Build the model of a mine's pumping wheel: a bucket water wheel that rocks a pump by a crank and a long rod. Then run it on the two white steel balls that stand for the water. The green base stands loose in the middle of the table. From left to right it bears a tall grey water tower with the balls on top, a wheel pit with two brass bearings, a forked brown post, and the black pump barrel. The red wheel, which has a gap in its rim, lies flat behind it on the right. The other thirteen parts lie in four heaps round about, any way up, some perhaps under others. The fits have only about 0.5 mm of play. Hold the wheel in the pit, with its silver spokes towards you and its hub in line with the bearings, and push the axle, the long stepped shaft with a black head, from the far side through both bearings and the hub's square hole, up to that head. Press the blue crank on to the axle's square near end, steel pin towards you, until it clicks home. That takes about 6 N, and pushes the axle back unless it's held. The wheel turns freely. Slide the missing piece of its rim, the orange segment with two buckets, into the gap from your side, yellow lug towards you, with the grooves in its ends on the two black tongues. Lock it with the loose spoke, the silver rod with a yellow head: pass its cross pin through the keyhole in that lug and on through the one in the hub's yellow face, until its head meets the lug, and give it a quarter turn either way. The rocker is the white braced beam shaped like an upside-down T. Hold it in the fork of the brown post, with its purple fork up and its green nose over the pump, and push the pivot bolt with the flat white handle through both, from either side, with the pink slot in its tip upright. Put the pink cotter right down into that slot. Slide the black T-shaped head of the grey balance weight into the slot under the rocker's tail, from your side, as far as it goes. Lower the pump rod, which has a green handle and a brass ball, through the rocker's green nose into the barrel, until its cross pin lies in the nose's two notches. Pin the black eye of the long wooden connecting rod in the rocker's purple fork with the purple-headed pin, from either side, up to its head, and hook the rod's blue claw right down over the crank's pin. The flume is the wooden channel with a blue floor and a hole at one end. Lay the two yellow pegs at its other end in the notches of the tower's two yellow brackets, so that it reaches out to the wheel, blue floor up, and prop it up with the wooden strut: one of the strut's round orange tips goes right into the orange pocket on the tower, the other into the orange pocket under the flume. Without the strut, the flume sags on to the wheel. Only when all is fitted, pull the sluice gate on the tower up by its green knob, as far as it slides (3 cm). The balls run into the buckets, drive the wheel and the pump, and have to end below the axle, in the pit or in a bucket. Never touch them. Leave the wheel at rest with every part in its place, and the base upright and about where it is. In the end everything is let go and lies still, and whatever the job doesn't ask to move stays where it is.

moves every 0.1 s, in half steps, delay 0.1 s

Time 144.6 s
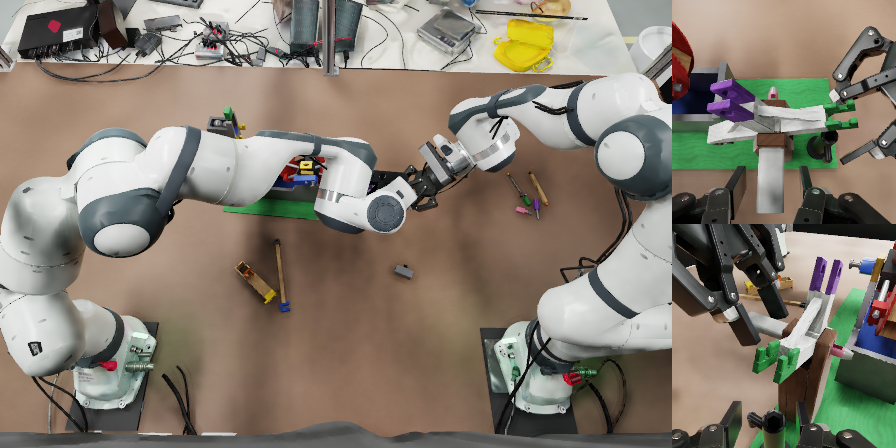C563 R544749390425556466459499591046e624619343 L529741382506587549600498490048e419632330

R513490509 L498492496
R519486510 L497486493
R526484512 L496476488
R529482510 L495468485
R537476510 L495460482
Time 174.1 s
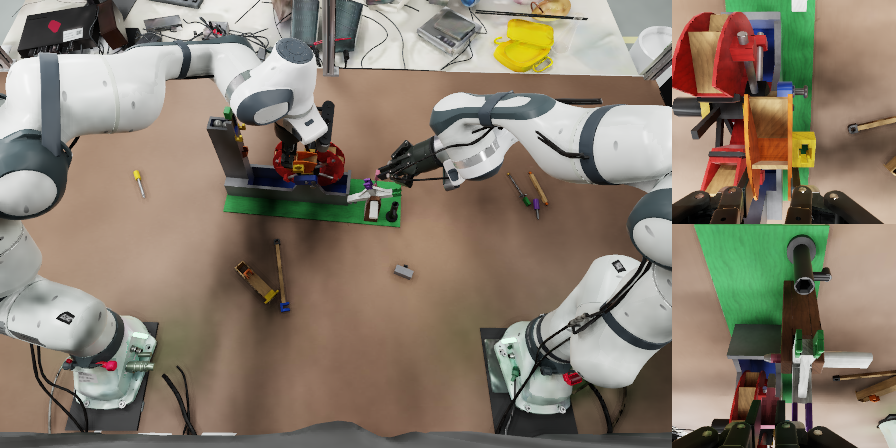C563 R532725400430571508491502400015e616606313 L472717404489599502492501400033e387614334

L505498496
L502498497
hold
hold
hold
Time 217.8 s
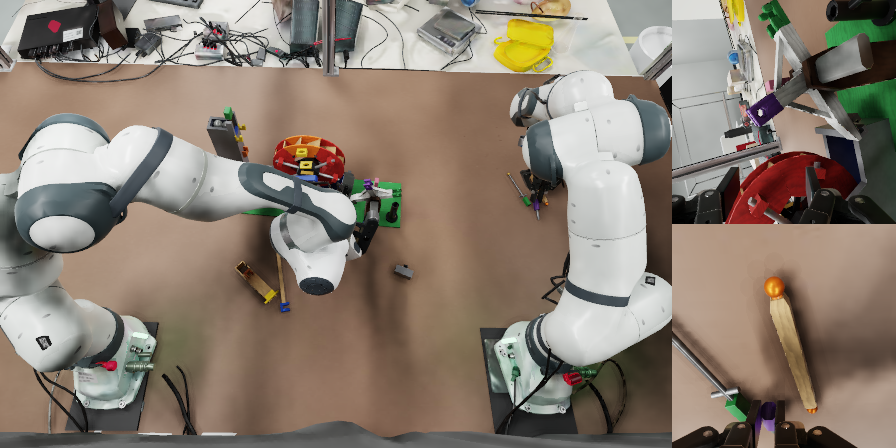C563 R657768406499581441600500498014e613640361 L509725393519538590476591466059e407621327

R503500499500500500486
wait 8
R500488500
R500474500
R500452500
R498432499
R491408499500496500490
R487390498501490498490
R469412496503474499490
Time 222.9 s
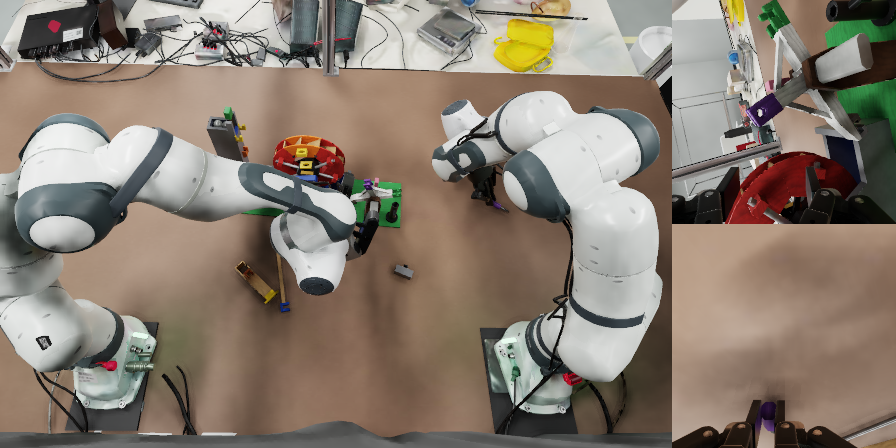C563 R622768404551581471550500586014e593627341 L509725393519538590476591466059e407621327

R499500504
hold
hold
hold
hold
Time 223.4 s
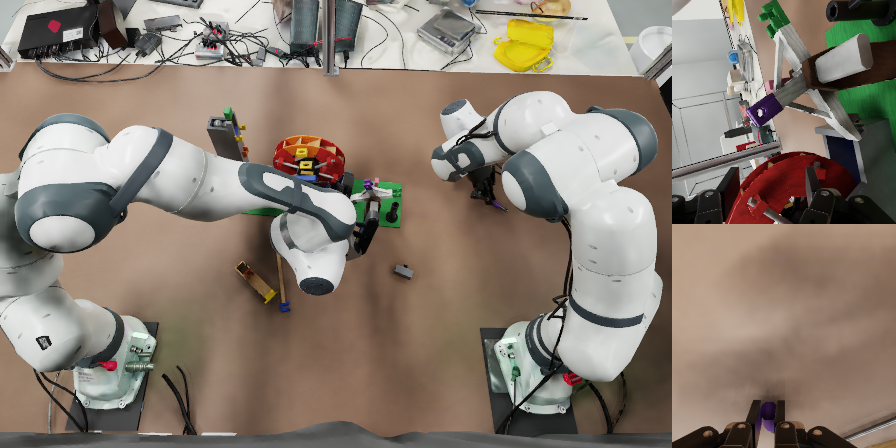C563 R622768405551581471550499587014e593627341 L509725393519538590476591466059e407621327

hold
R501498498500500500526
R501498498500500500526
R501498498500500500526
R501498498500500500516
hold
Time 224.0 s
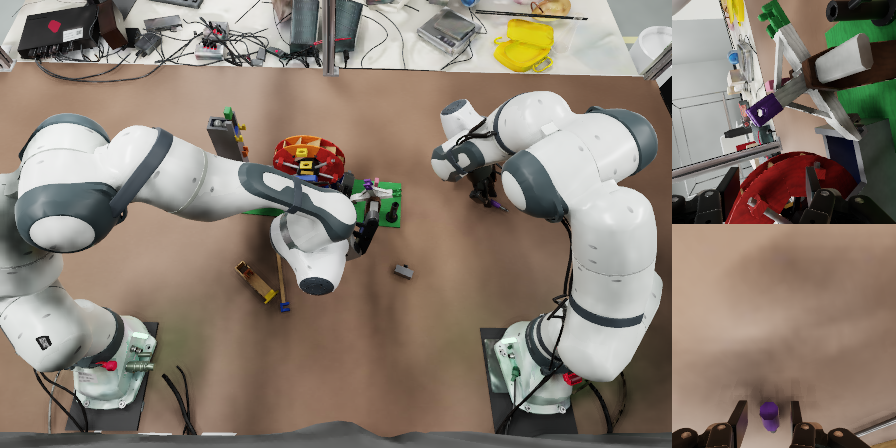C563 R622768405551581471550499587039e593627341 L509725393519538590476591466059e407621327

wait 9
R497494501
R492490504
R487482506
R483476508
R480468508
R477462509
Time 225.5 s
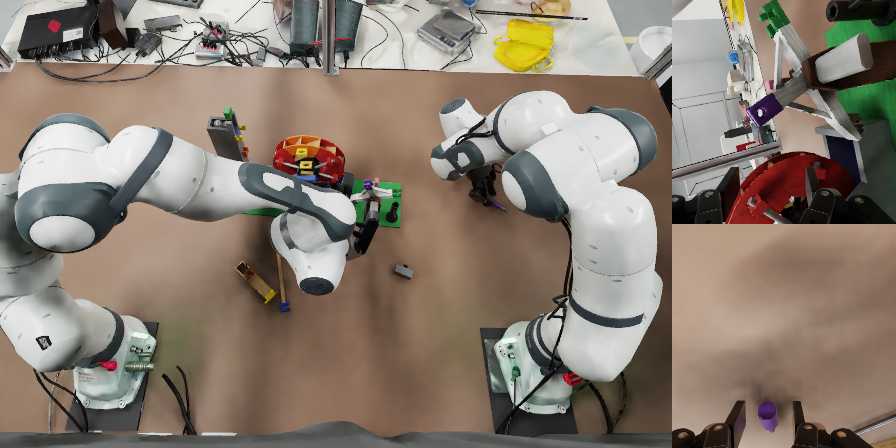C563 R621767406551581471550499587040e593627341 L509725393519538590476591466059e407621327

R473454511
R469448511
R483442508508508506500
R498440506516516508500
R527448499524524514500
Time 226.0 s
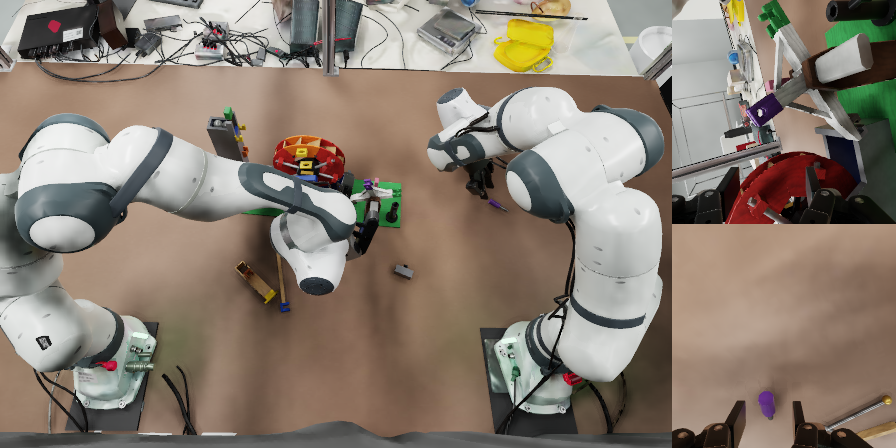C563 R618761409550582472552498586040e595625340 L509725393519538590476591466059e407621327

R549456487528530519500
R560468478532532524500
R562476471533534526500
R558480471532536528500
R555480471531538530500
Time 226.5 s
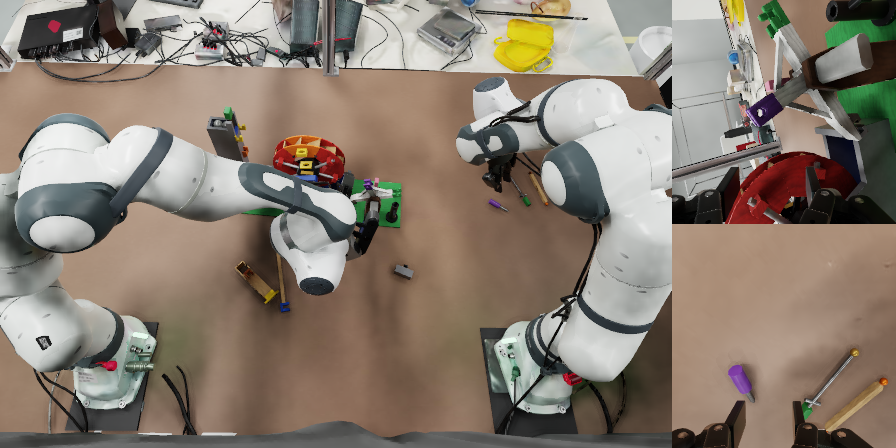C563 R629755411538590479567488573040e605617334 L509725393519538590476591466059e407621327

R553478475530538531500
R550478478531540533500
R548478479529542536500
R544478481526542536500
R523482484519530529500
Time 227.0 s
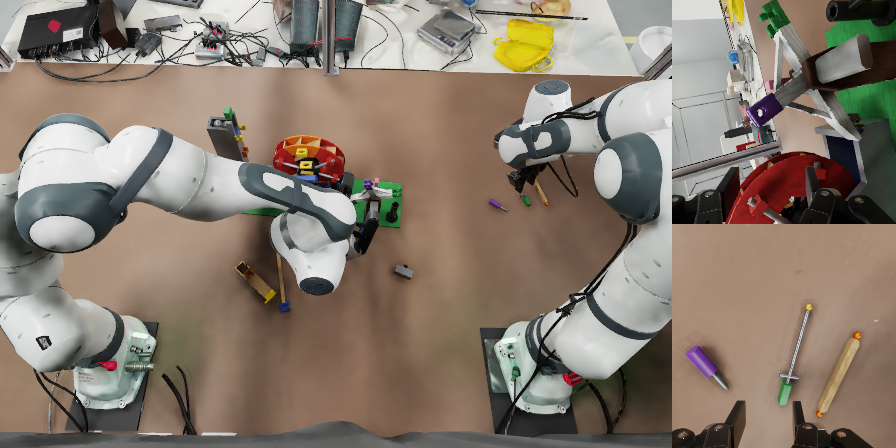C563 R643752409521597489584488552040e619610327 L509725393519538590476591466059e407621327

R519484486517526528500
R514488490516522527500
R514490493517520525500
R512502493513514520500
R503508495509508515500
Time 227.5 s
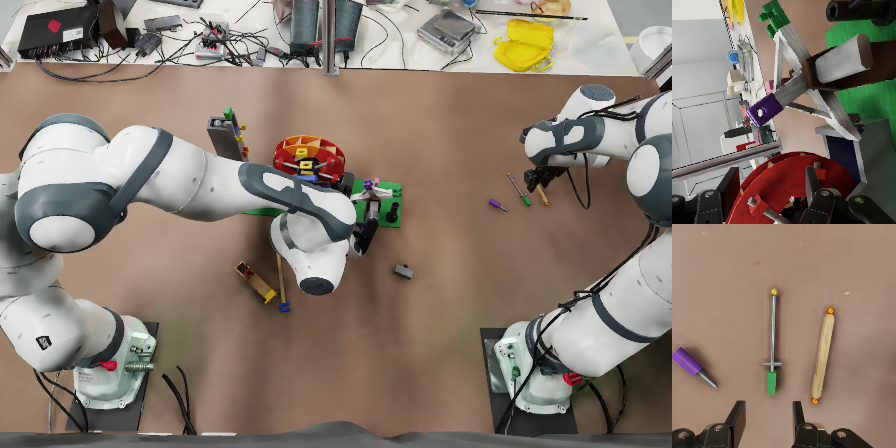C563 R650750407508600495594494535040e627607323 L509725393519538590476591466059e407621327

R493514496507504512500
R491516499506500509500
R493520503506500506500
R498524503506500506500
R502526504
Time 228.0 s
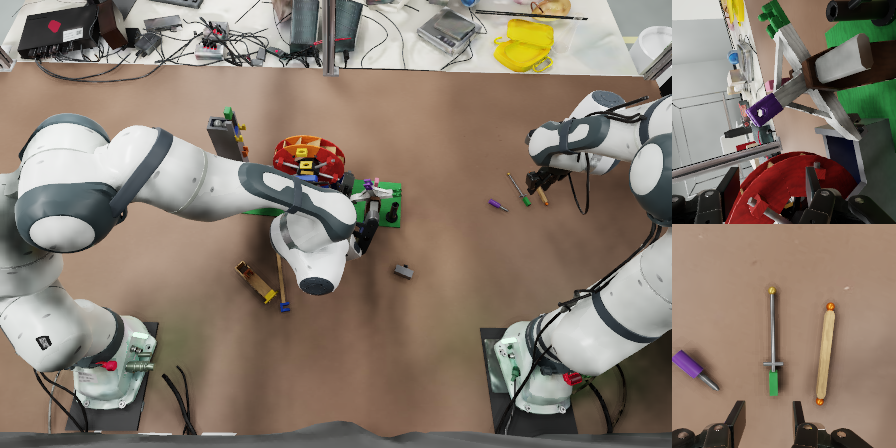C563 R650752406503600498595498531040e627607322 L509725393519538590476591466059e407621327

R505522503
R508518503
R507514504
R504510505
R504510505
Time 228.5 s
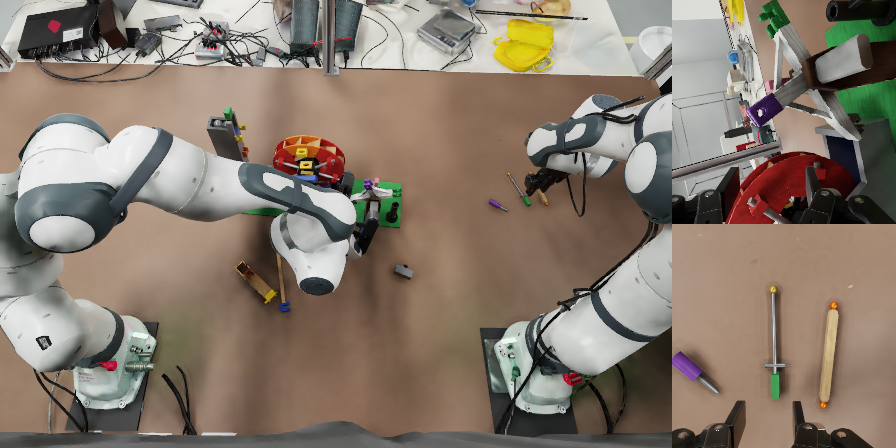C563 R650754406502600498595499531040e627608324 L509725393519538590476591466059e407621327

R504510505
R505508503
R505508503
R503504502
hold
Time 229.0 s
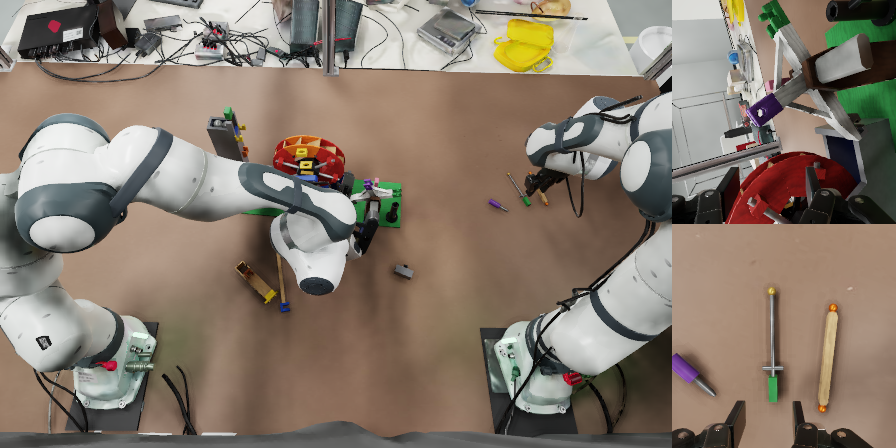C563 R650755406501600499595499532040e626608325 L509725393519538590476591466059e407621327

hold
R498496503
R498496503
R498496503
R498496503
R498496503
R499496502
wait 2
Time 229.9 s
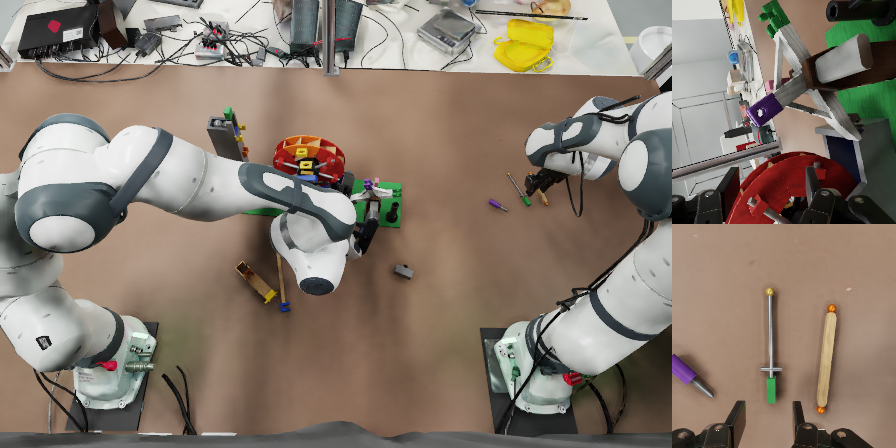C563 R650755407501600499595499532040e625609325 L509725393519538590476591466059e407621327

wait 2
R498514499
R497528498497498501500
R498544499
R506554499498496496500
R512548501497498493500
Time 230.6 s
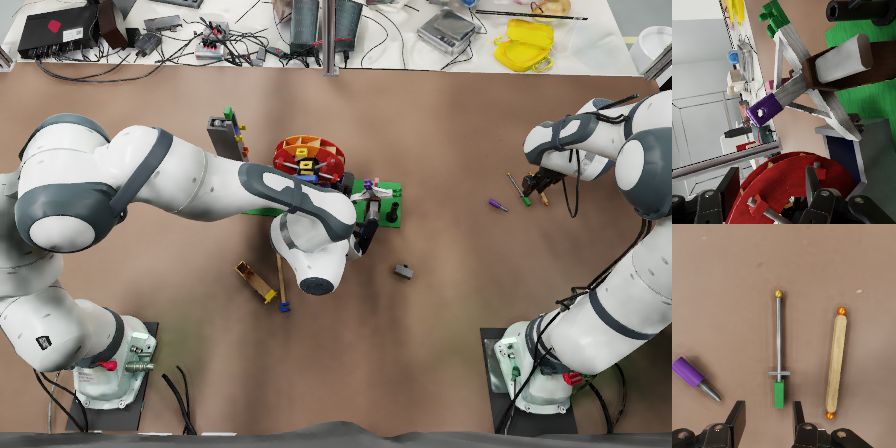C563 R648757406498600500595502532040e624609327 L509725393519538590476591466059e407621327

R516546501497498493500
R515540503497498493500
R514534504
R514528504
R511526505
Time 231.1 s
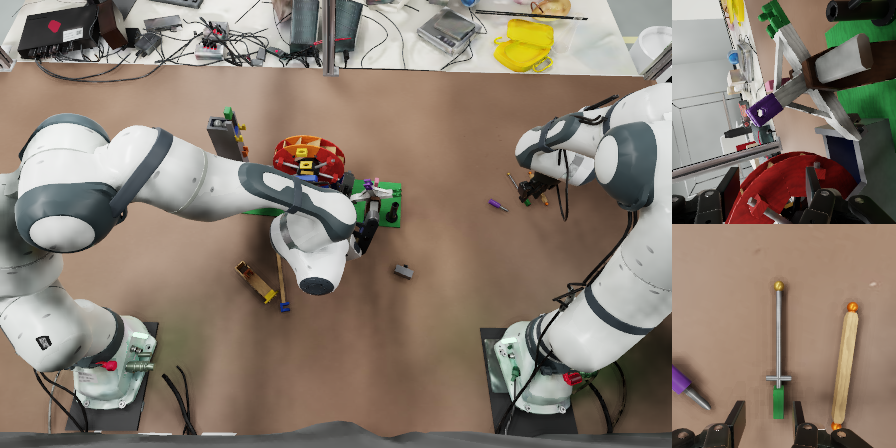C563 R649764406500600498594501533040e621612333 L509725393519538590476591466059e407621327

R511526505
R511528505
R512528503
R512522503
R512518503
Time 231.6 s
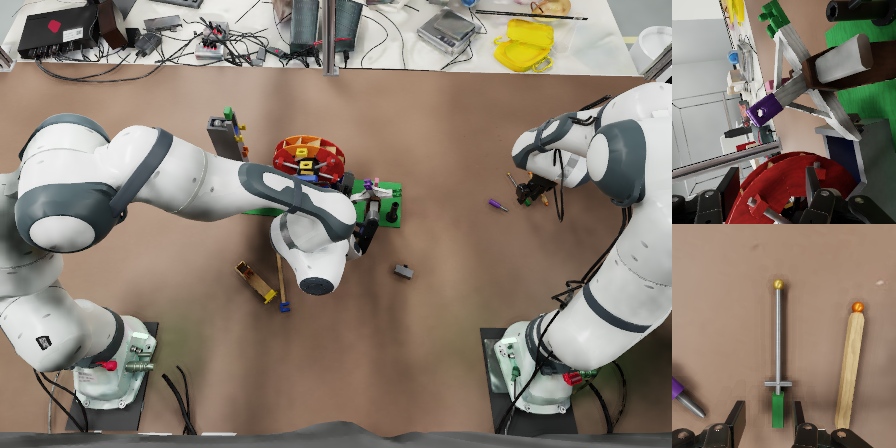C563 R649767406500600498594501533040e620614335 L509725393519538590476591466059e407621327

R512512503
R511510502
R511510502
R511510502
R509508501
R506508502
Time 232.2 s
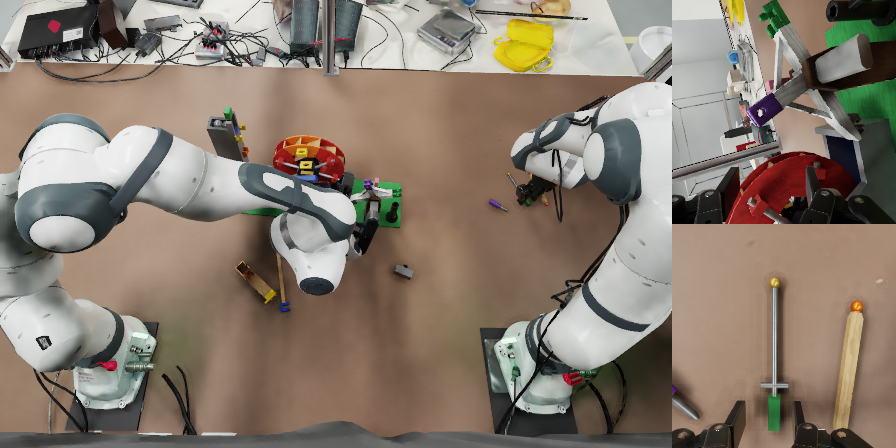C563 R649768406501600498594500533040e619615337 L509725393519538590476591466059e407621327

R503504502
hold
hold
hold
hold
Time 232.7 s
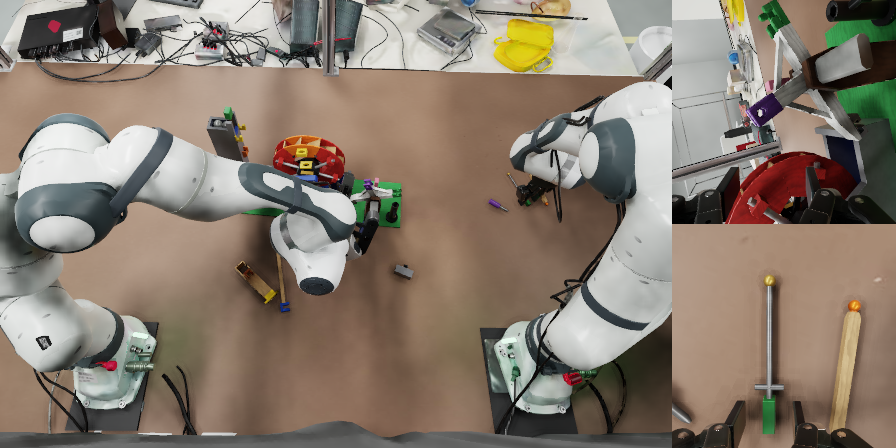C563 R650769406502600498594499534040e619616338 L509725393519538590476591466059e407621327

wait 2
R498498499502500501460
R498498499502500501460
R498498499500500500461
R498498496499500502477
R498498496499500502491
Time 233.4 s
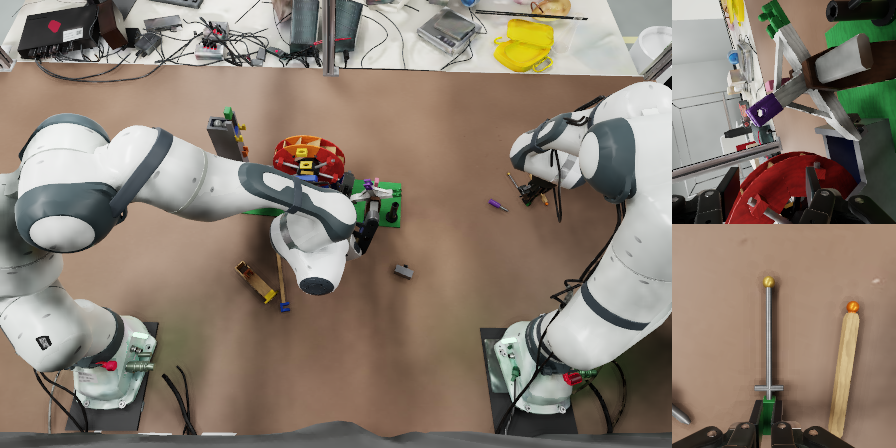C563 R650769407502600498594499533010e619616338 L509725393519538590476591466059e407621327

R498498496499500502491
R498498496499500502491
R497498498
R497498498
R497498498
R497498498
R497498498
R497498498
R497498498
R497498498
R497498498
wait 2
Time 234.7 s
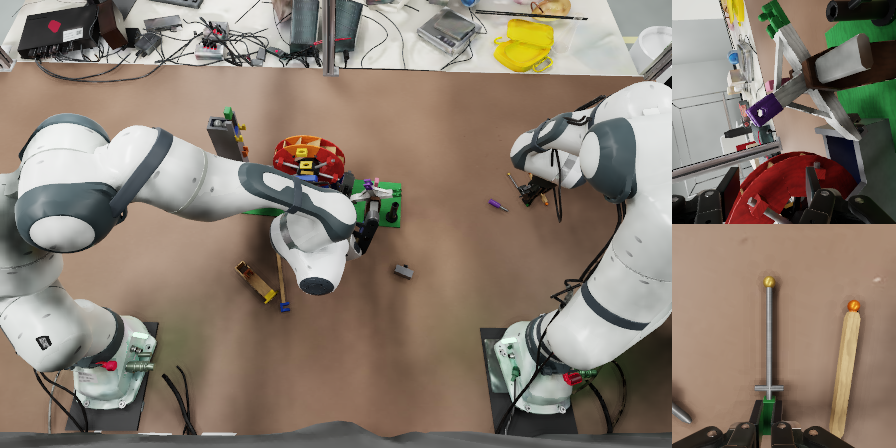C563 R650769406501600498594499533010e619615338 L509725393519538590476591466059e407621327

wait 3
R502486501
R503472499
R503450499
R503432499
R492414497502508501491
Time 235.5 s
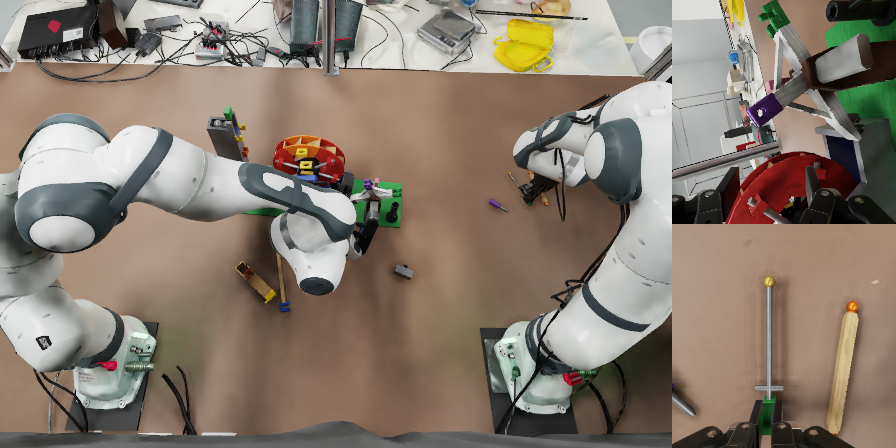C563 R651766406501600497594500535010e620614335 L509725393519538590476591466059e407621327

R482402495502512504491
R457416489503524514491
R437434483505534522491
R427452480503540528491
R423466478500544529491
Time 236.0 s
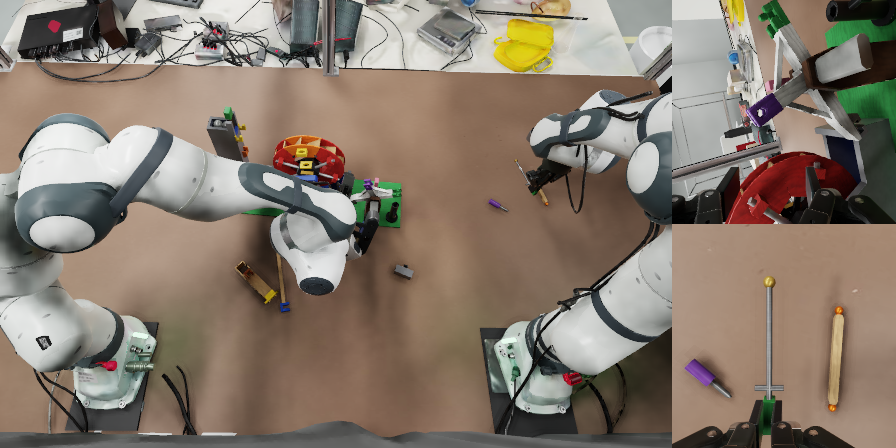C563 R646751406494600498597506525010e628607322 L509725393519538590476591466059e407621327

R421470482498546532491
R421472486495548533491
R420472488493548532491
R420472490492548533491
R418470489491548532491
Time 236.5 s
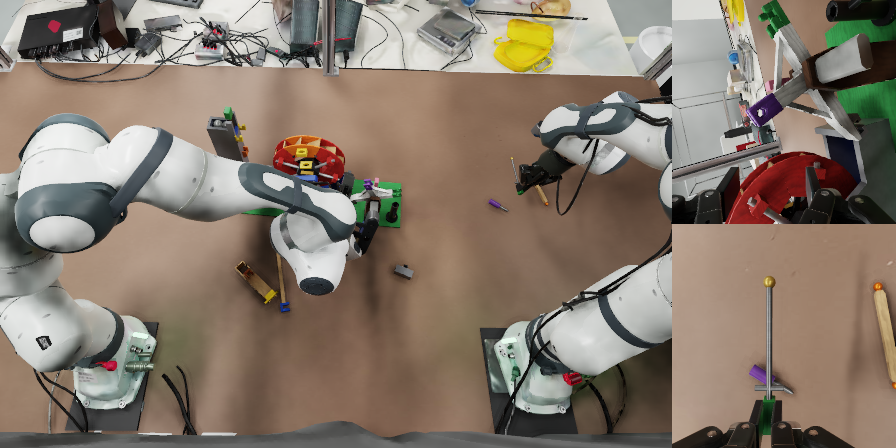C563 R633745403474596499596526500010e633605315 L509725393519538590476591466059e407621327

R420470488488548533491
R420470488485548533491
R420470488484546532491
R422470487481546533491
R424470488481544533491
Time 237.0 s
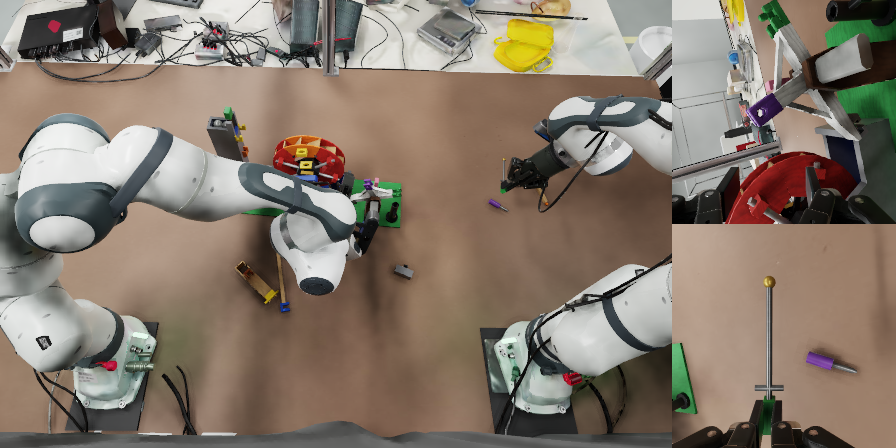C563 R619740401454589501585545473010e637604310 L509725393519538590476591466059e407621327

R424472488478544533491
R426472489476544532491
R427474488474542533491
R427474488472542532491
R429474487469540532491
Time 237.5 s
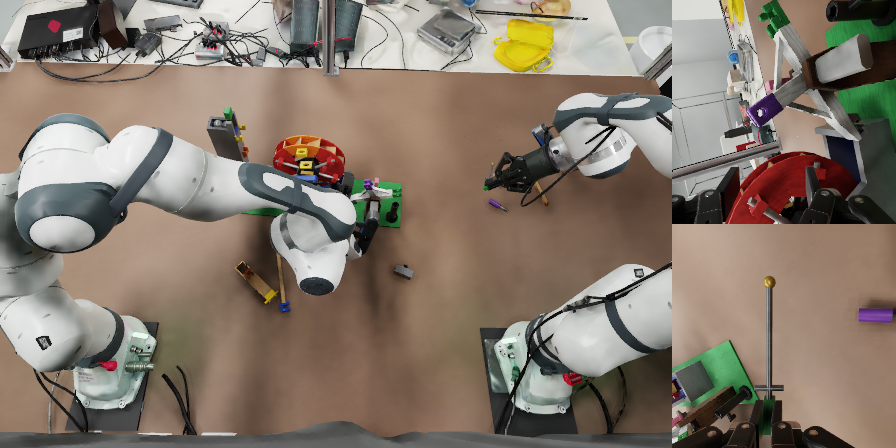C563 R605734399436576503565557449010e638604308 L509725393519538590476591466059e407621327

R429474487468538534491
R431474488466536533491
R433476489465536532491
R434478488462534532491
R434480488462532532491
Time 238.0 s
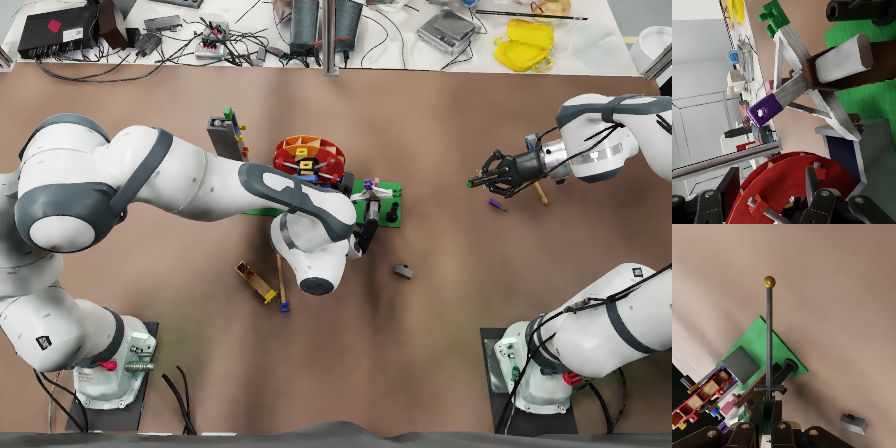C563 R591728396420560505539558429010e639604307 L509725393519538590476591466059e407621327

R434482488460530531491
R436486489459528530491
R436490489454526530491
R437494490454524530491
R439502491452522529491
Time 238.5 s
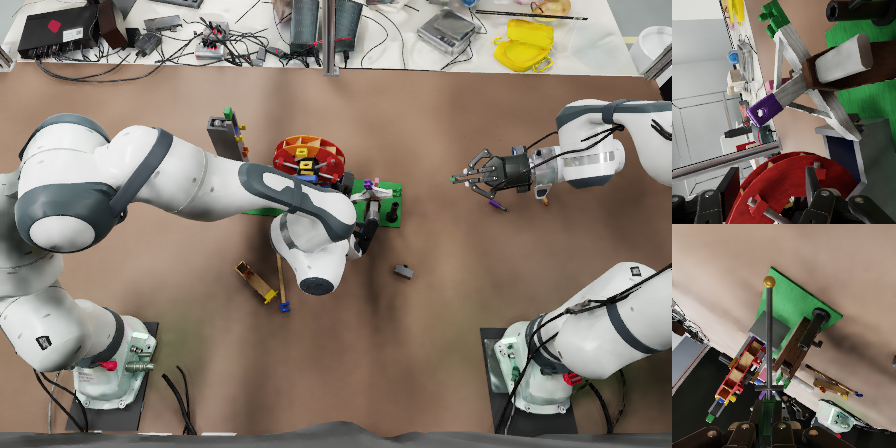C563 R577719393408540507514548414010e638604308 L509725393519538590476591466059e407621327

R441508492451520527491
R442514493449516526491
R441518495449514524491
R440520494449512524491
R437520494449510524491
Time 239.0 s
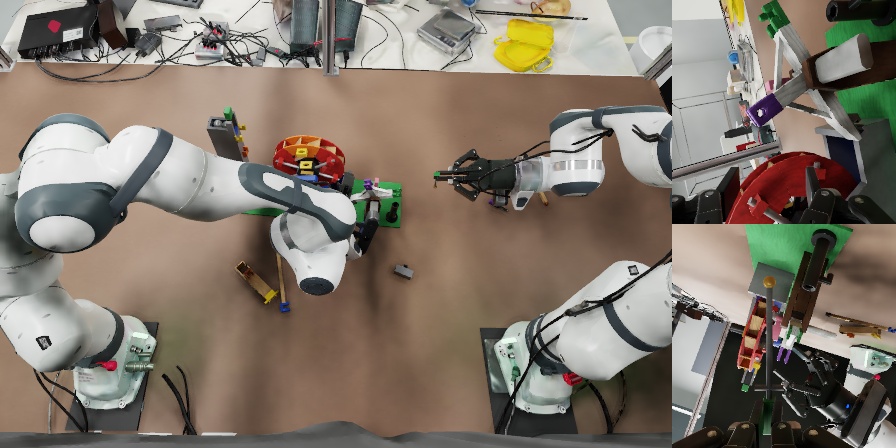C563 R564712391402518508497527404010e634605312 L509725393519538590476591466059e407621327

R457530496460506514491
R459540497464504507491
R463544502468504505491
R466542504472504503491
R469552503477502499491
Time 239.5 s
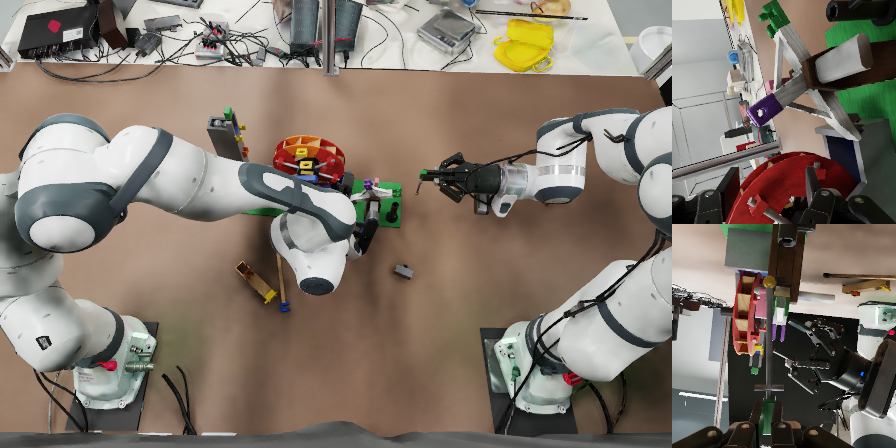C563 R555709389400504509492509401010e626606318 L509725393519538590476591466059e407621327

R474558507482502495491
R477562509484502492491e455518540
R483558511487502491491e461516534
R488556511488500490491
R493556514489502491491
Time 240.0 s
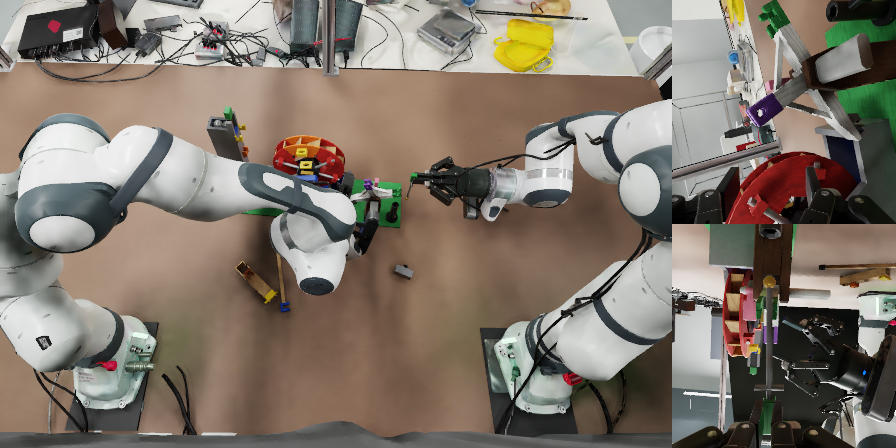C563 R550712388400502508492505400010e622607321 L509725393519538590476591466059e407621327

R492556516489502491491
R488558514489502491491
R490558512489502491491
R495554511491502492491
R498552511491502492491
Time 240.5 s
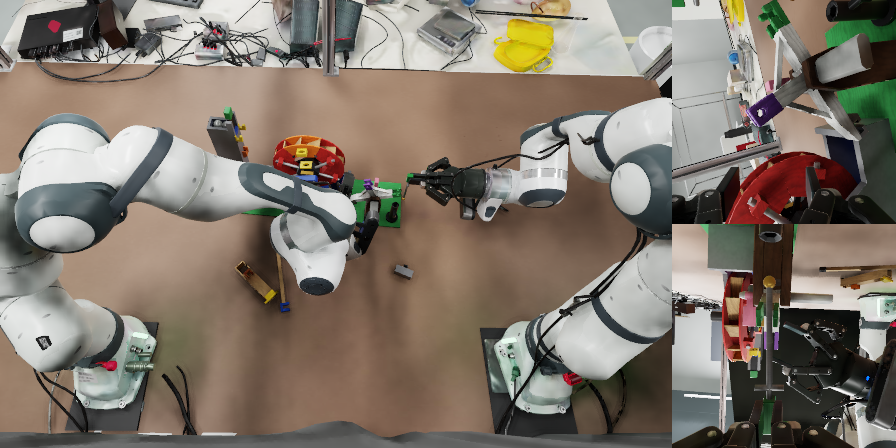C563 R548713389400502508492504400010e620608322 L509725393519538590476591466059e407621327

R501548510491502492491
R501546510492502490491
R501546510492502490491
R500544507494502491491
R498536506493500493491
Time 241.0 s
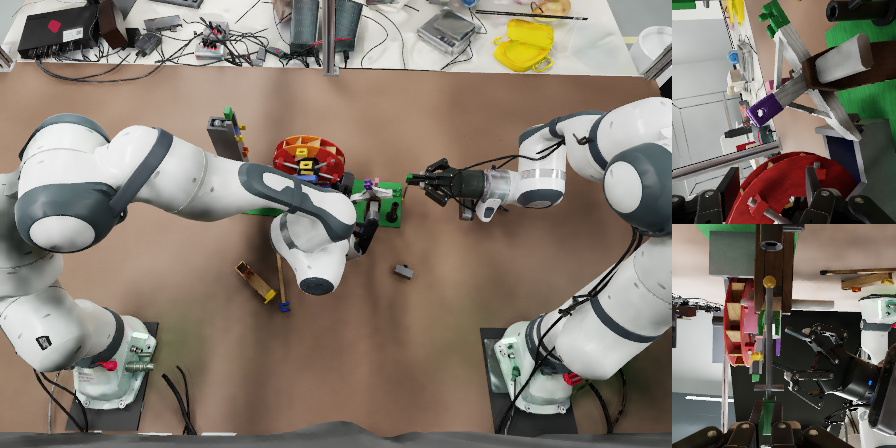C563 R548716390400503509491503400010e618609324 L509725393519538590476591466059e407621327

R498524503494500494491
R496510502
hold
R498492499
R501490498
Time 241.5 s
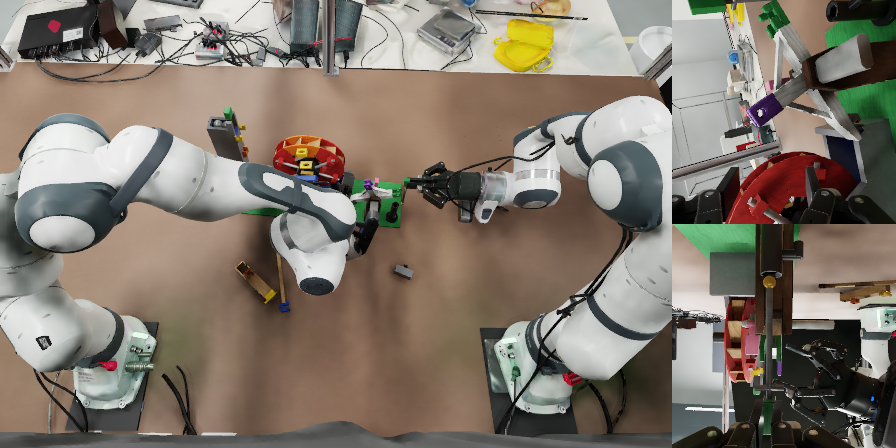C563 R548721390401507509491501400010e615610327 L509725393519538590476591466059e407621327

R504490498
R504490498
R504490498
R504490498
R501490498
R498492496
R495496497
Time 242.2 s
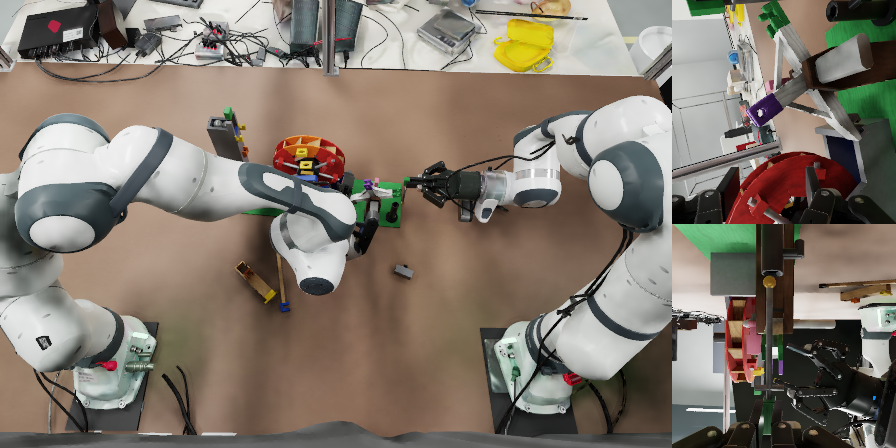C563 R548720391401507509491500400010e615610326 L509725393519538590476591466059e407621327

R493500496
R493502496
R492504494
R492506494
R491506496
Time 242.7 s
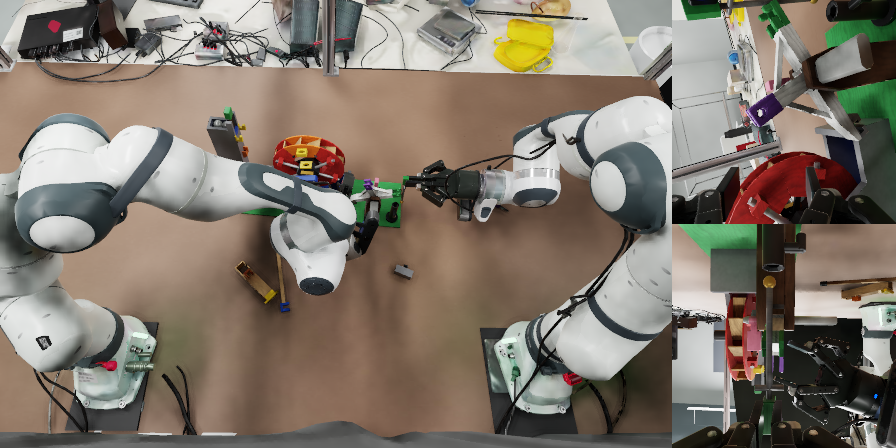C563 R547719391401507509491500400010e615610326 L509725393519538590476591466059e407621327

R491506496
R491508496
R491510496
R489510498
R488510497
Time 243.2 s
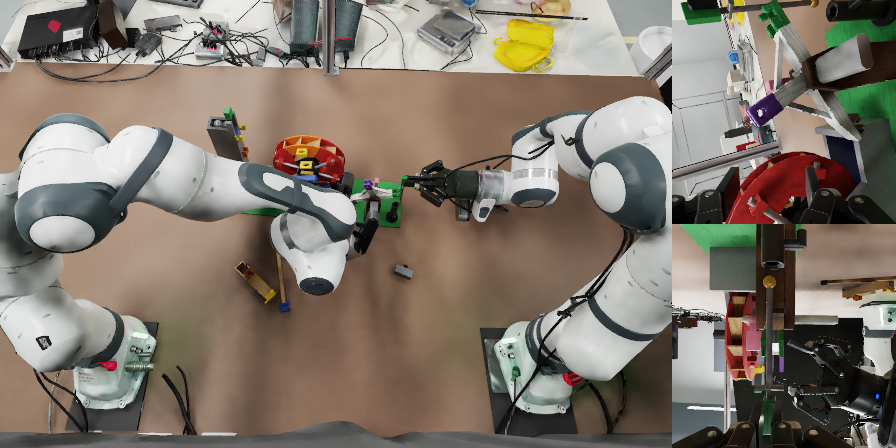C563 R546719391401506510490500400010e615610326 L509725393519538590476591466059e407621327

R488512497500498500491
R488512497
R488514499
R488514499
R487516501
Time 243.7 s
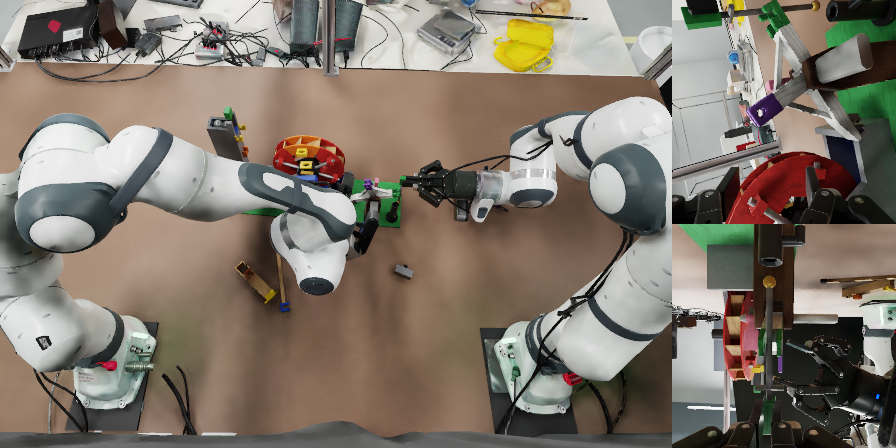C563 R545719391401506509491500400010e615610326 L509725393519538590476591466059e407621327

R490516501
R490516501
R492516502
R494518501
R494518501
R494518501
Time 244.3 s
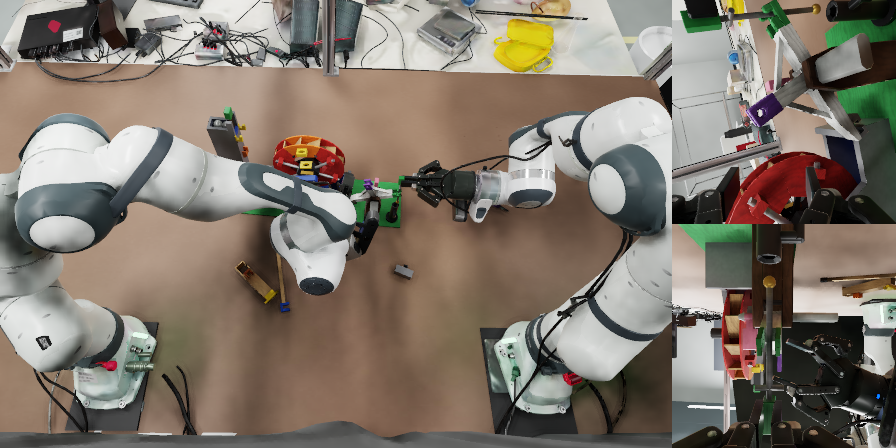C563 R544719391401506509491500400010e614610326 L509725393519538590476591466059e407621327

R496516502
R498514503
R499510504
R501504503
hold
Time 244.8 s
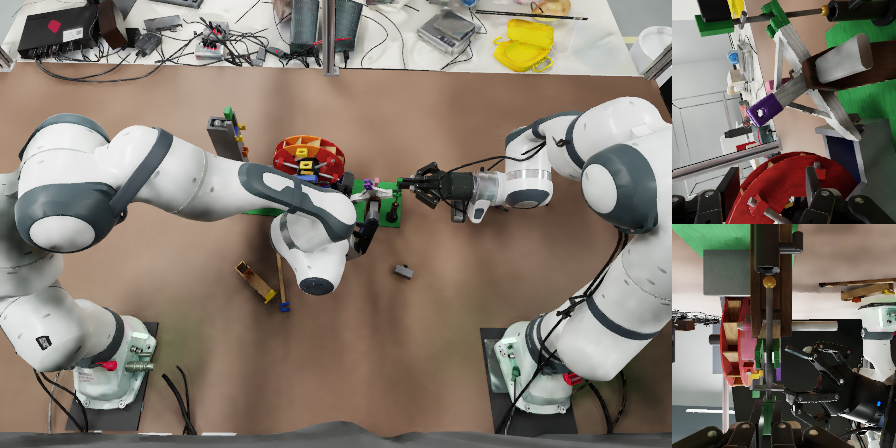C563 R543722391401507509491500400010e613611327 L509725393519538590476591466059e407621327

R503494499
R501492498
R503494499
R503498499
R503502499
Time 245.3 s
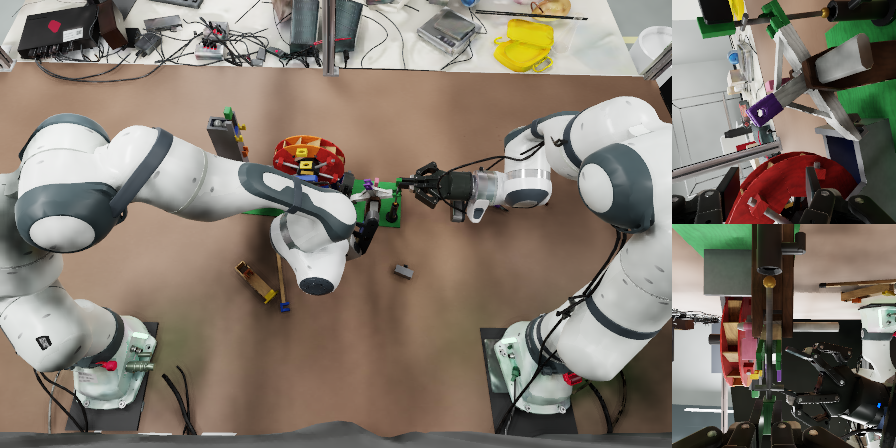C563 R543721391401507508492500400010e612611327 L509725393519538590476591466059e407621327

R502504501
R500508500
R500510500498500499491
R498512499
R497512501499500497491
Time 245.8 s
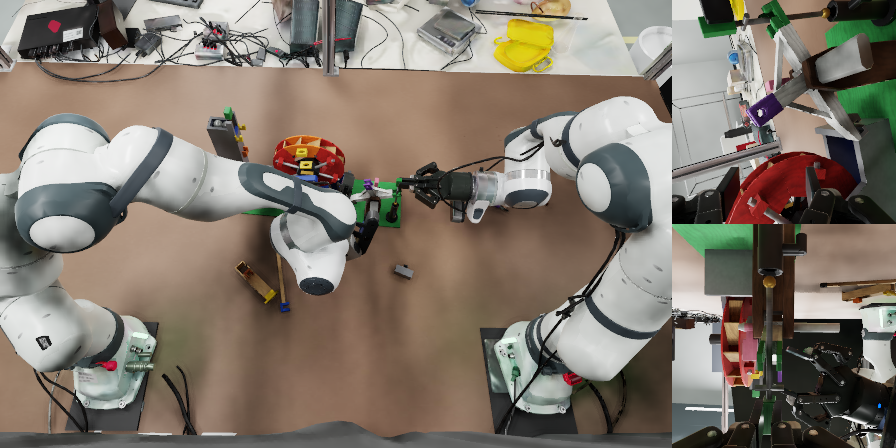C563 R543722391401507509491500400010e612612328 L509725393519538590476591466059e407621327

R497510501
R497510501
R496512502501500496491
R496512502
R496514502
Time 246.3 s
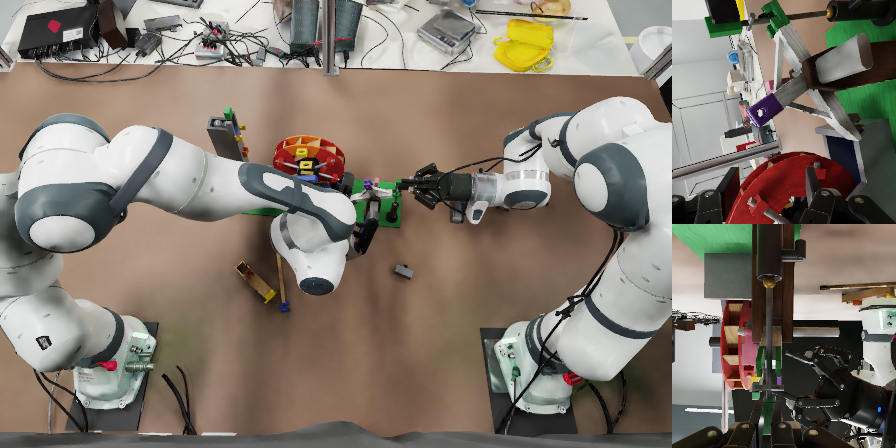C563 R543723391401507509491500400010e611612328 L509725393519538590476591466059e407621327

R496512502
R496512502
R497510501
R497510501
R497510501
R497510501
R497510501
R497510501
R497510501
R497510501
R497508501
R499508502
R500508500
R500508500
R500508500
R500508500
hold
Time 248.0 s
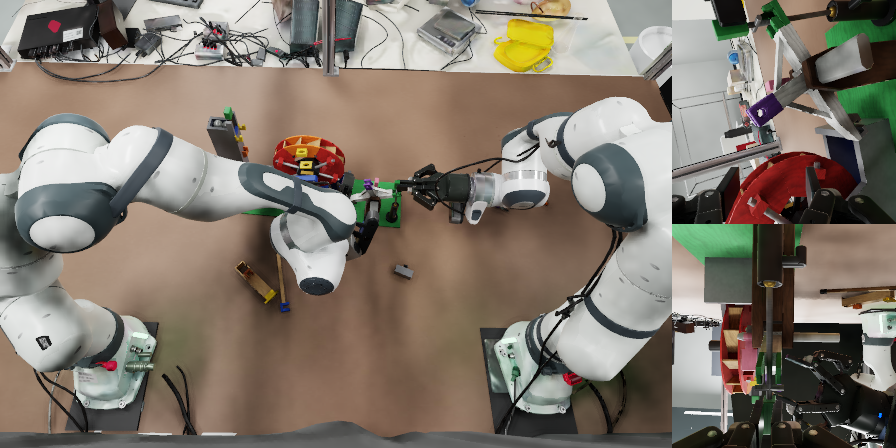C563 R542725391401509509491501400009e610612329 L509725393519538590476591466059e407621327

hold
R502492501
R502490501
R502490501
R502490501
R502490501
R502490501
R502492501
R503494499
R504496501499500504491
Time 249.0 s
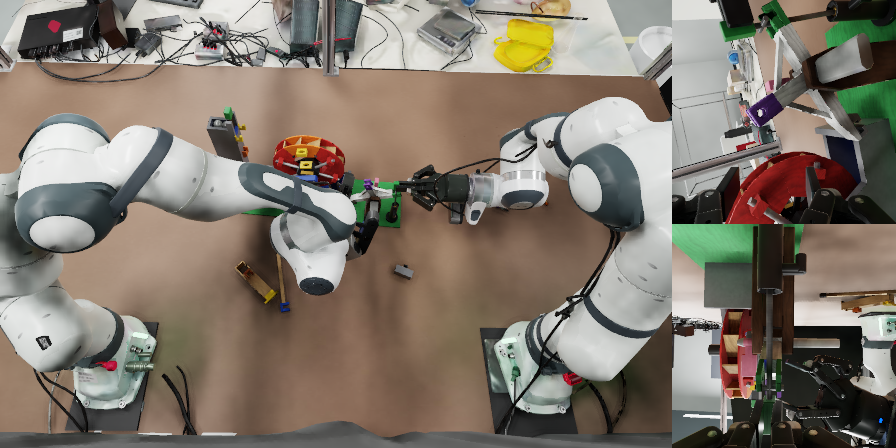C563 R542726391401510509492501400009e610613329 L509725393519538590476591466059e407621327

R504498501
R507500500498500506491
R507504500500500507491
R507506500500500507491
R507510500500500507491
R507514500500500507491
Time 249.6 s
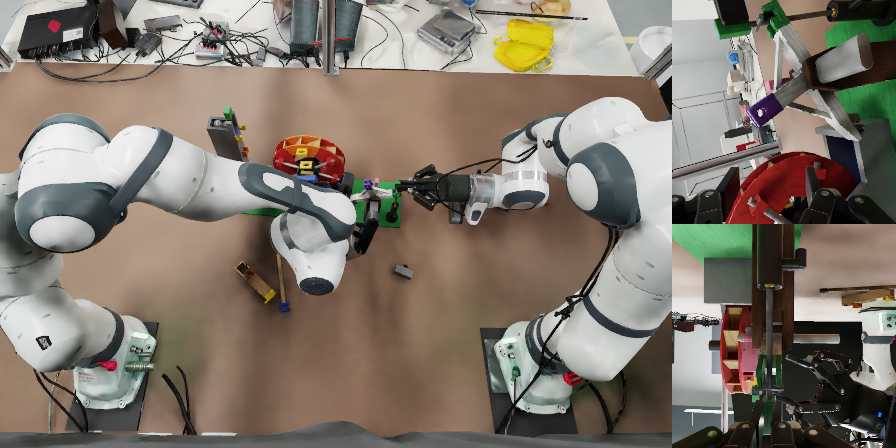C563 R543725391401507509491500400009e609613330 L509725393519538590476591466059e407621327

R507516500500500507491
R507518500498500506491
R506520502
R504520501499498504491
R504520501
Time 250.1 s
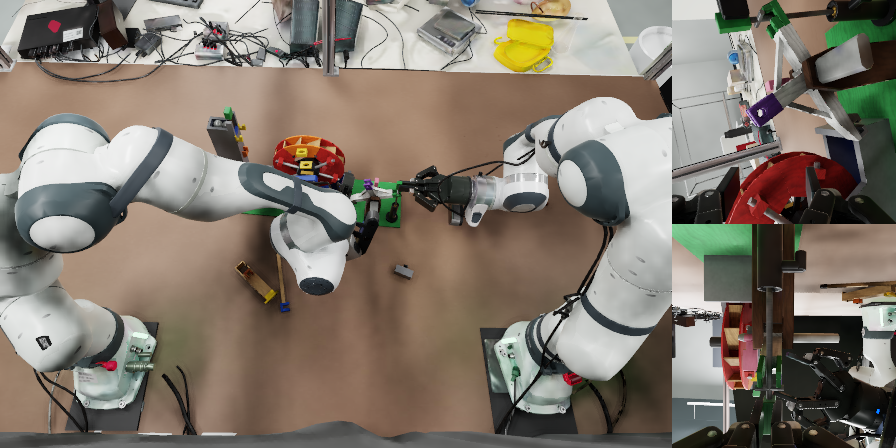C563 R544725391400503509491500400009e608615332 L509725393519538590476591466059e407621327

R504520501499500504491
R507524500500500507491
R507526500500500507491
R507532500499500509491
R506536502498500506491
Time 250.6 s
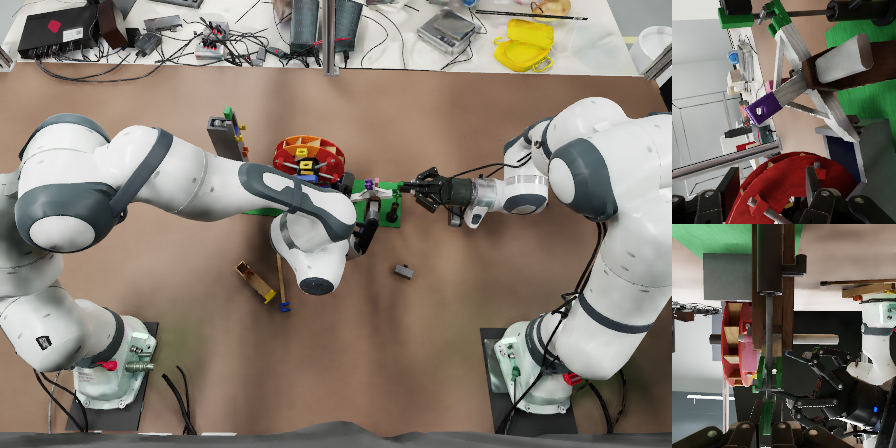C563 R545726391400500509491501400009e606617335 L509725393519538590476591466059e407621327

R506538502498500506491
R504536501498500506491
R504536501
R504534501
R503534502
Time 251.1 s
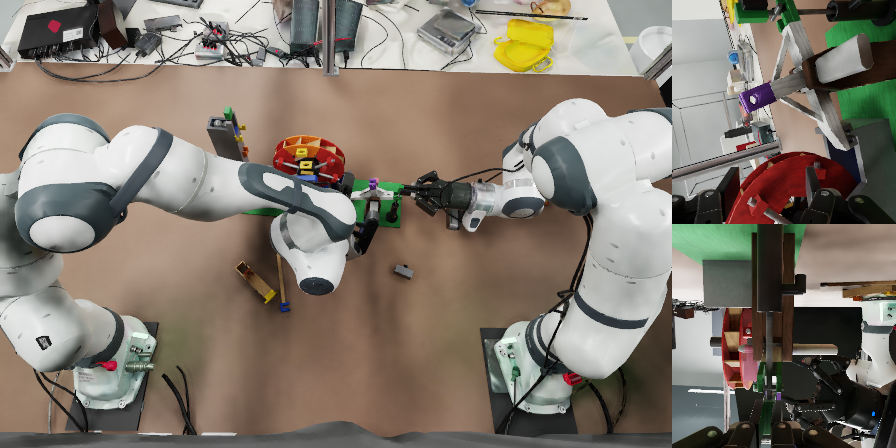C563 R545730391400497509491501400009e603622340 L509725393519538590476591466059e407621327

R502534501499500504491
R502534501
R502534501499500502491
R499534502
R499532502
